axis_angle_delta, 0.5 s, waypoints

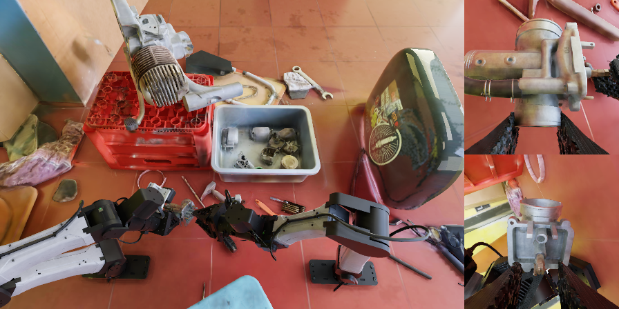R 130 98 122, 32 87 -37, -44 -21 -87, 32. L 119 176 118, 30 -44 -85, -32 -88 34, 33. Camera -169 -14 946, 54 1 -84, 2 -100 0

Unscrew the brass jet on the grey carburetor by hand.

right position: 0.0 0.0 -0.1; rotation: -0.88 0.24 -0.40 0.1; gripper: 0.0
left position: 0.0 0.0 0.0; rotation: -0.39 -0.10 0.91 0.2; gripper: 0.0
